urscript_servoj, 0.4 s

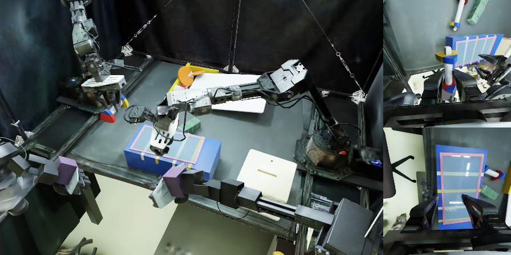R joints 29 36 -33 -14 74 26, -239 46 119, 10 27 -96, 99 10 13, 62. L joints -49 -19 29 14 67 -148, -202 236 186, -2 -30 -95, 6 -95 30, 16. Camera -799 -279 800, 68 27 -68, 37 -93 0
servoj([0.4998, 0.6358, -0.5683, -0.2385, 1.2978, 0.4475]) # right
rq_move(2) # right
servoj([-0.8610, -0.3311, 0.5095, 0.2473, 1.1663, -2.5763]) # left
rq_move(188) # left

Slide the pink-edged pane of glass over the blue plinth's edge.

servoj([0.4934, 0.6487, -0.5269, -0.2423, 1.2626, 0.4689]) # right
rq_move(255) # left
